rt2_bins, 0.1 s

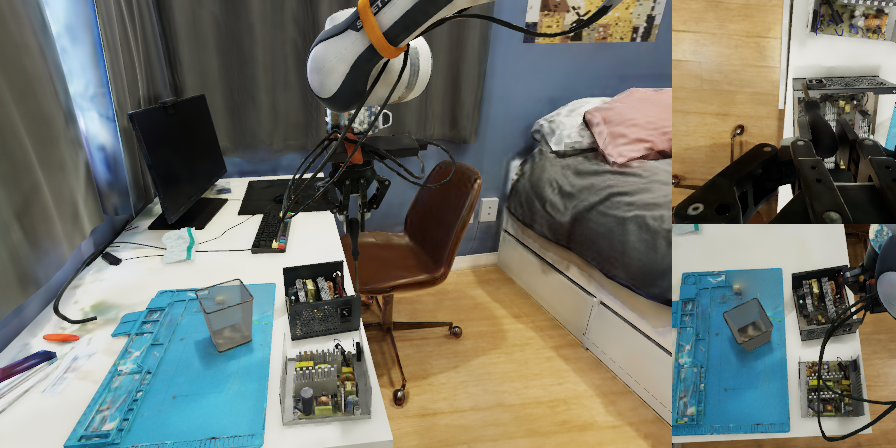R 569 156 252, -2 -1 -100, 27 96 -2, 20. Camera -1 456 535, 83 -38 -40, -43 -90 -2

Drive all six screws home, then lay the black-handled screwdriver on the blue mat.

0 128 128 128 129 128 168 254
